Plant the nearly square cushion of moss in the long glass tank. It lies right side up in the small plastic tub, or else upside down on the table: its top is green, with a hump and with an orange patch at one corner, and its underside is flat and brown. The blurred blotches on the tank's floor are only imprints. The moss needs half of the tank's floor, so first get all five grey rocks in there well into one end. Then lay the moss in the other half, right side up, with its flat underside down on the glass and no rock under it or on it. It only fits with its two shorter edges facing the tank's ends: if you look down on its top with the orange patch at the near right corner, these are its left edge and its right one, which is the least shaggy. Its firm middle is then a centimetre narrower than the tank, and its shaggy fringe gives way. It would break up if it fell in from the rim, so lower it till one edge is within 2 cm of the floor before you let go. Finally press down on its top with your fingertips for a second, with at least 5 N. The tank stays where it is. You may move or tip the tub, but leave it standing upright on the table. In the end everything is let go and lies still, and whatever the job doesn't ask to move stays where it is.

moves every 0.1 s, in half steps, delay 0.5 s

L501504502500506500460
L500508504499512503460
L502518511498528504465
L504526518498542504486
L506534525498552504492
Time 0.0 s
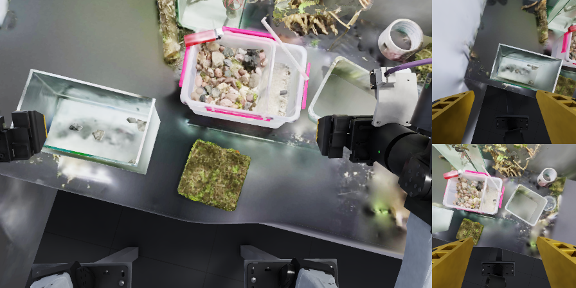C578 R567640287497587549600501504093 L429641286498589545600500505093

L506536529499558506500
L509534530500562504500
L511532529500564504500
L510532527502564503500
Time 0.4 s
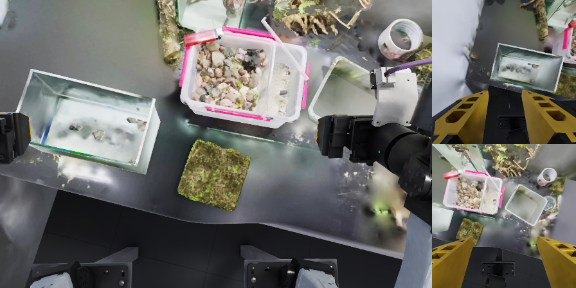C578 R567640287497587549600501504093 L429642286499590545600502498044

L510534527502564503500
L509534525502564503500
L510534524499564503500
L510534524499564503500
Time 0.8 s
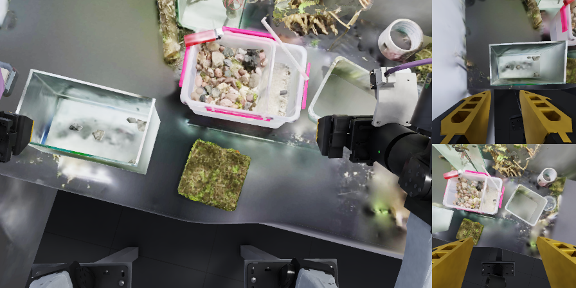C578 R567640287497587549600501504093 L429648289508591540595505470041

L509532522501564502500
L510526520501562502500
L510520520504562502500
L512518519503562505500
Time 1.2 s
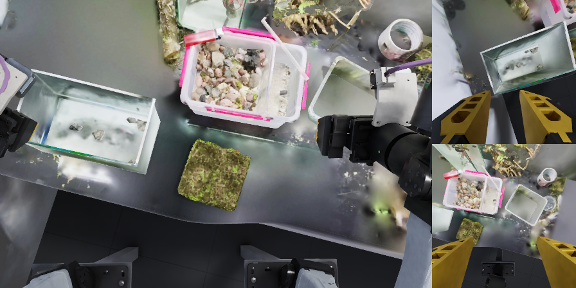C578 R567640287497587549600501504093 L430654293515593535582508443041

L512520516504562507500
L516522514504562510500
L516524514505562511500
L515526517504562514500
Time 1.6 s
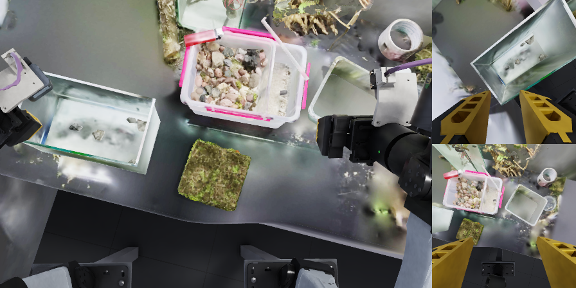C578 R567640287497587549600501504093 L430660296520594528565508424041

L511530514502562515500
L507532515502558518500
L506532513501554516500
L504524510501544513500
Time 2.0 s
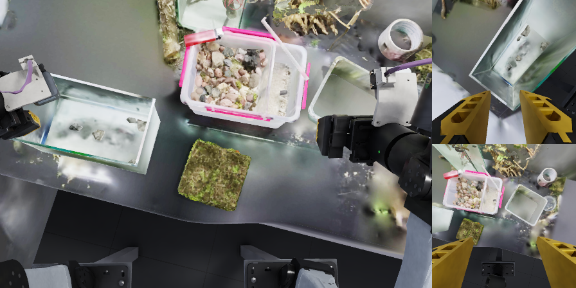C578 R567640287497587549600501504093 L431665298522595522538512408041

L504524507499538510500
L505524504498534508500
L507526503496534509500
L507526500495530508500
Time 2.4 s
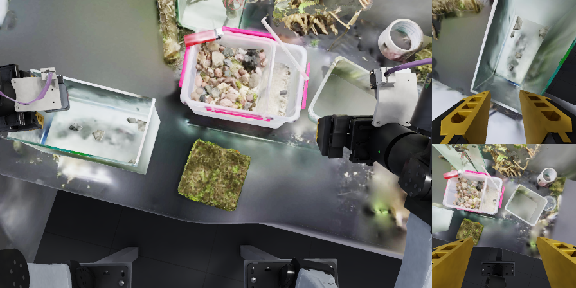C578 R567640287497587549600501504093 L432669301520596519510517402041

L506526499495528508500
L505526497494524506500
L506524494493518504500
L505522492491512501500
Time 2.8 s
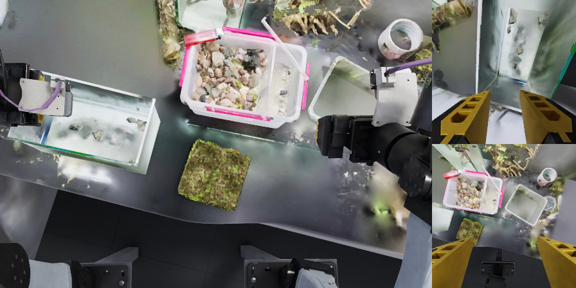C578 R567640287497587549600501504093 L432671303517597518493519402041

L505520490490508499500
L505518490490506499500
L507516489490506499500
L507516489492504498500
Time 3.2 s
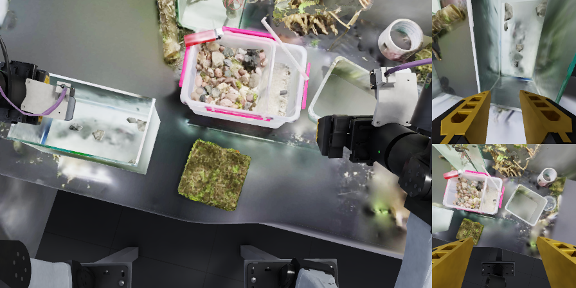C578 R567640287497587549600501504093 L432673304515597518482520404041

L507514489492504498500
L507514489492504498500
L507514489492504498500
L507514489492504498500
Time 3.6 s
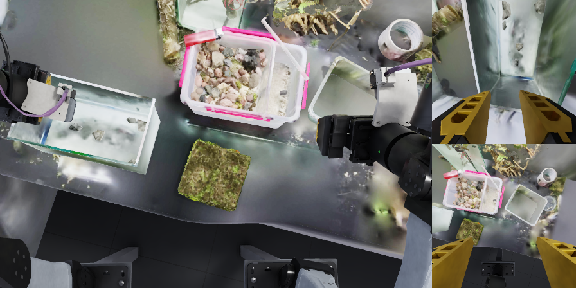C578 R567640287497587549600501504093 L432673304514597517480520404041

L507514489492504498500
L507514489491504496500
L507514489492502498500
L505512490492502498500
L505508490493500497500
L504506491493500497500
L504506491493500497500
L504506491493500497500
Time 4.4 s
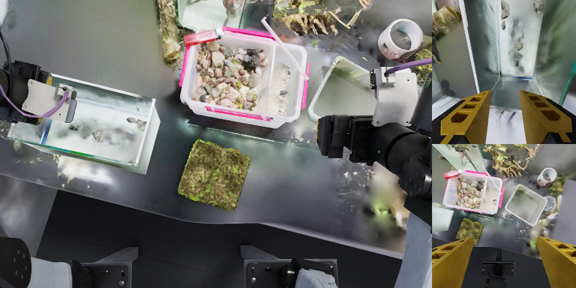C578 R567640287497587549600501504093 L432674304514598516478519404041

L504506491494500499500
L504506491494500499500
L504504491494500499500
L504504491494500499500
L504504491494500499500
L504504491494500499500
L504504491494500499500
L505518490493500500500
L505530490493500500500
L504556488493500504500
L501574494495498508500
L498562504501498509500
L495560515506496510500
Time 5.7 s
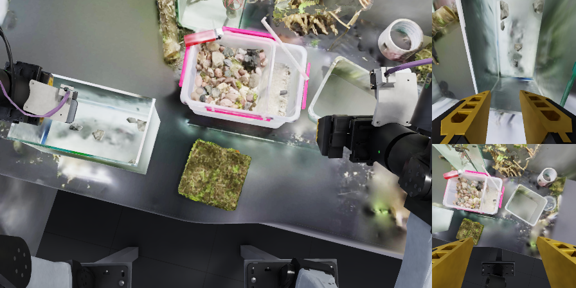C578 R567640287497587549600501504093 L432675304515598515478518404041

L493558523511494510500
L494562520509494511500
L493538523510494508500
L493532526511494507500
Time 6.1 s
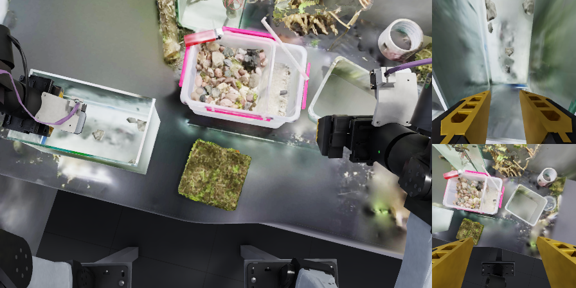C578 R567640287497587549600501504093 L434685299514599506476509403041

L491528524511494507500
L493534516509496506500
L495530515508496505500
L494524518508496505500
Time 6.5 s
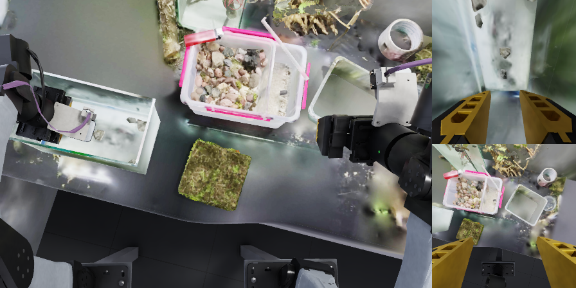C578 R567640287497587549600501504093 L434696298510599505476507403041

L494518518508496505500
L496516517508496505500
L497518514507496503500
L497520514507494503500
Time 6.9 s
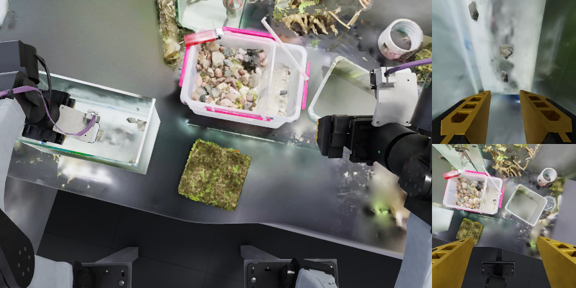C578 R567640287497587549600501504093 L434701299508599506476508403041

L496516512507494503500
L497510514507496503500
L497504514506496501500
L497500514506496501500
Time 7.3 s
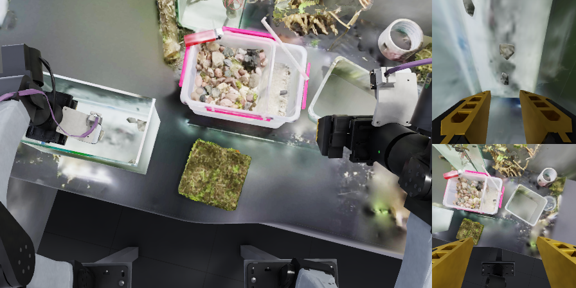C578 R567640287497587549600501504093 L434703299507599507476509403041

L496500512506496501500
L496498512506496501500
L496498512506496501500
L496498512506496501500
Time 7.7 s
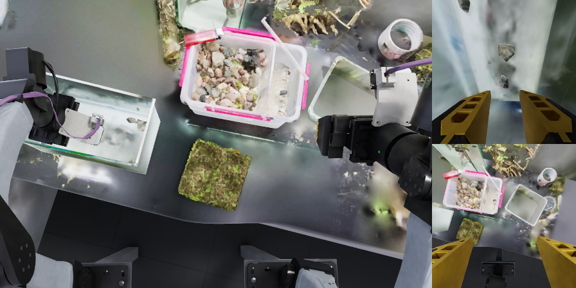C578 R567640287497587549600501504093 L434705299506599508476509403041

L496498512506496501500
L496498512506496501500
L496498512506496501500
L496498512506496501500
L496500509
L497500507
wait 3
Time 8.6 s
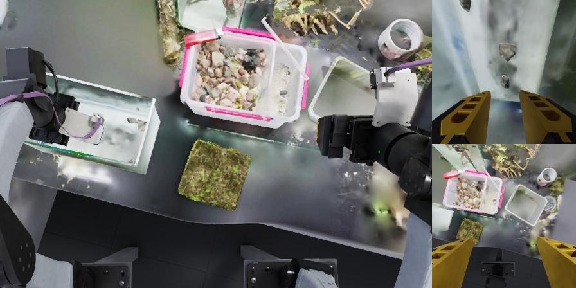C578 R567640287497587549600501504093 L434705300506599509477510403041

hold
hold
L499506498
L500514500
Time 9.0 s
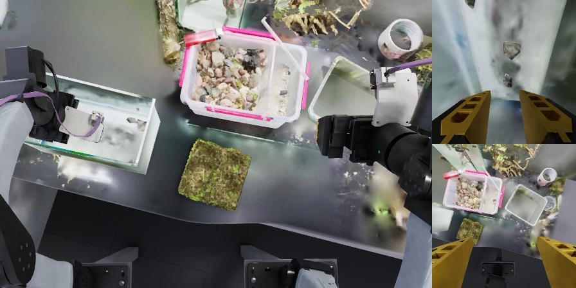C578 R567640287497587549600501504093 L434705301506599510477511403041

L502530499
L500542500
L501542502
L501532506
L499516510
L499506510
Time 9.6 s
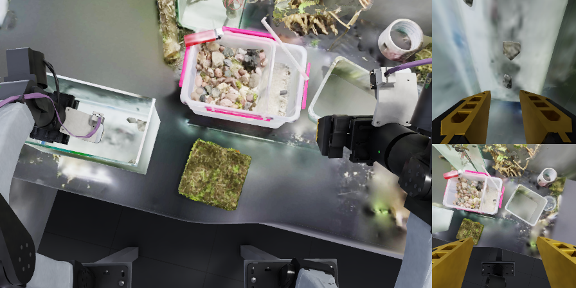C578 R567640287497587549600501504093 L434707300506599510478511403041

L501502506503500501495
L502502503500500500495
L501502502500500500492
L503502501500502500492
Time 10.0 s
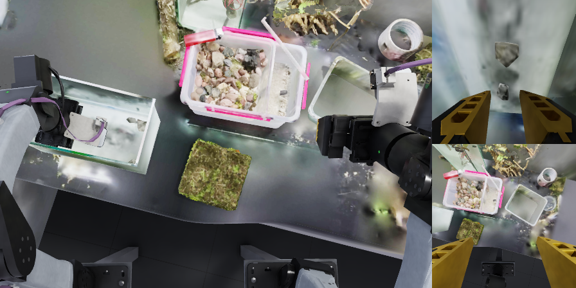C578 R567640287497587549600501504093 L434713300506599509478510403041

L503502501500502500492
L502502499499502498492
L502502499497502499492
L502502499497502499492
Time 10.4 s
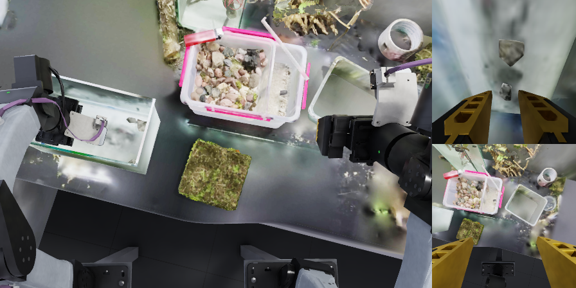C578 R567640287497587549600501504093 L434713301506599511478512403035

L502502499499502498492
L503500501500502500492
L503500501500502500492
L503500501500502500495
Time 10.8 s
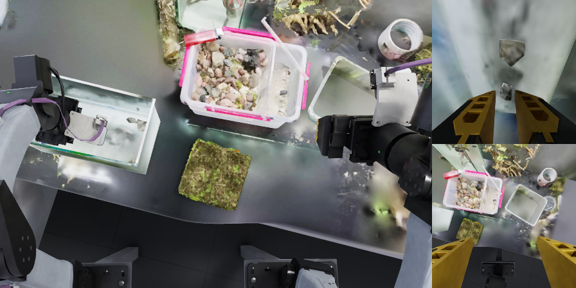C578 R567640287497587549600501504093 L434713301506599511478512403022

L503500501500502500495
L506488501500502496506
L510476501500502493500
L539458499502504485500
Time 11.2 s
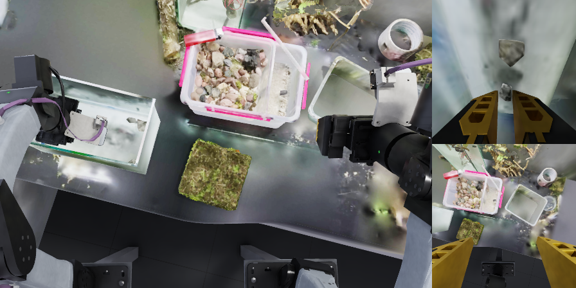C578 R567640287497587549600501504093 L434713301506599511478511403017

L566438497505506474500
L593434494508506464500
L605432494512506459500
L603442492512504459500
L606462486509506454500
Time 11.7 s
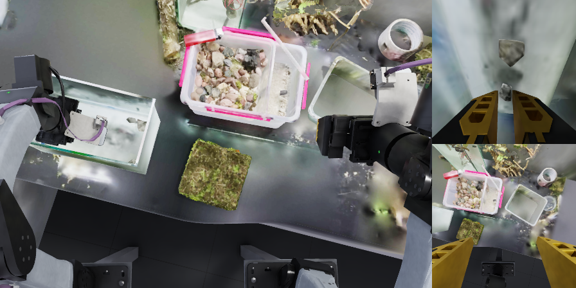C578 R567640287497587549600501504093 L434713300506599510478511403017

L608476487509508447500
L598492498512508448500
L588498509517506452500
L567500517516504462500
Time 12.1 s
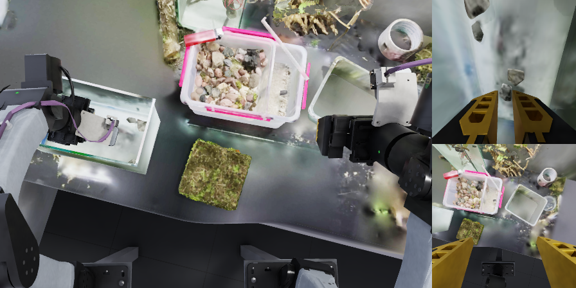C578 R567640287497587549600501504093 L447707300520597514476518405017

L551500518514504470500
L534492521512502478500
L524492516508502483500
L520492509506502487519
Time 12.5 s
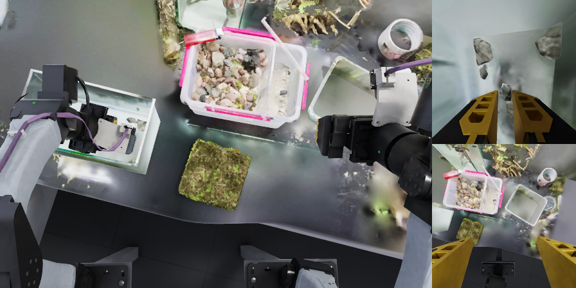C578 R567640287497587549600501504093 L459710296538592512476522405017

L518492506504502488519
L515492502502502487513
L515490502502502487500
L515490502501502490500
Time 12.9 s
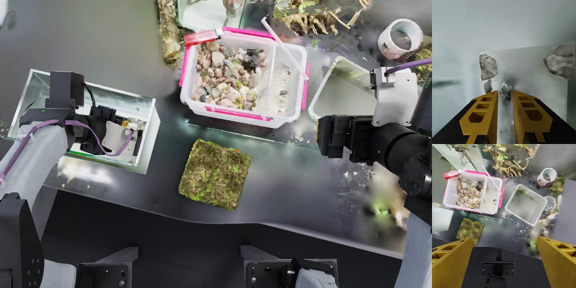C578 R567640287497587549600501504093 L464711298545588516478529407017

L515492502501502490500
L508482502500500493500
L504472502500500496500
L484452505497498507500
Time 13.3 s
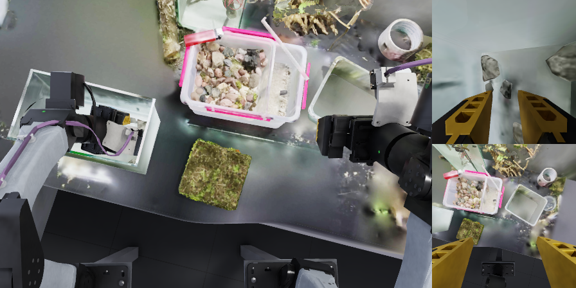C578 R567640287497587549600501504093 L464711298546587517478530407036

L465434505493494516500
L439430507491492527500
L420436500490492532500
L425450490489494528500
L426466487490494530500
L434476485490496530500
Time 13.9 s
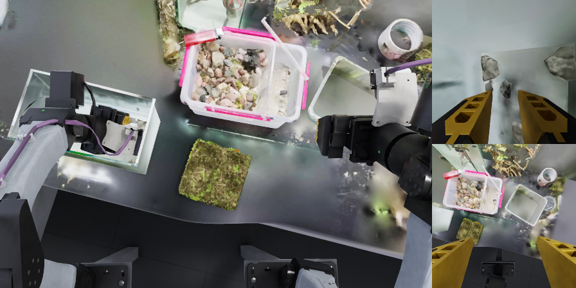C578 R567640287497587549600501504093 L463709298543589515477527406036

L442480489491498527500
L457490491495498522500
L474500493497498518500
L486510490495498515500
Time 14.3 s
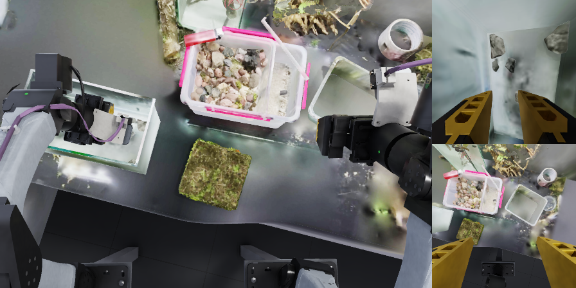C578 R567640287497587549600501504093 L453704300529595513478520404036

L493514488496500512500
L496514490496498509500
L501514494500498507500
L504514500501498506500
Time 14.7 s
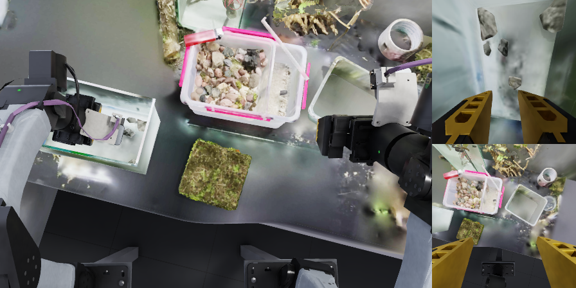C578 R567640287497587549600501504093 L447704299518598511478515404036

L504516500501498506500
L504512502
L502506503
L500504504
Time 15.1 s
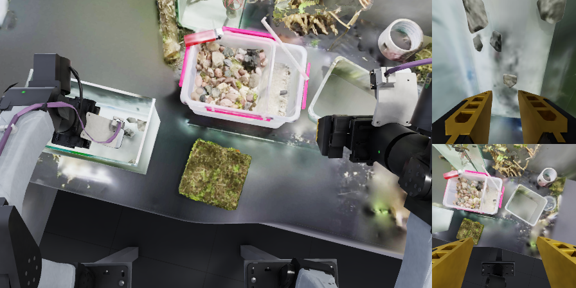C578 R567640287497587549600501504093 L446706297513599509477511403036

hold
hold
hold
hold
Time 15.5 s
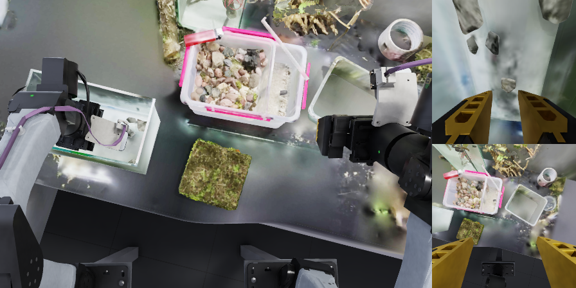C578 R567640287497587549600501504093 L447708297510599509477511403036

L502506499
L501510497
L500518496498500504500
L500526496
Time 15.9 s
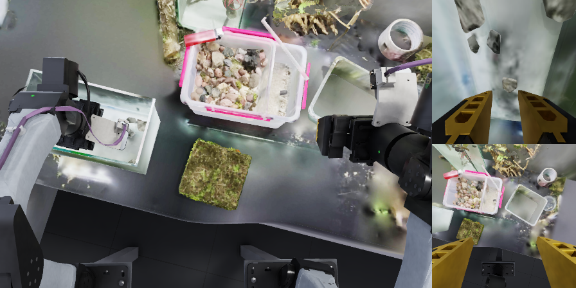C578 R567640287497587549600501504093 L447708297509599510478511403036

L499524498
L497520499
L498510504
L498504504
L498502504501500502495
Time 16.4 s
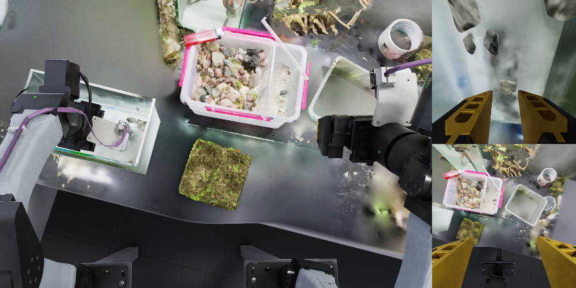C578 R567640287497587549600501504093 L447710297509599509478510403036

L498502504501500502495
L498502504501500502492
L500500504501500502492
L500500504501500502492
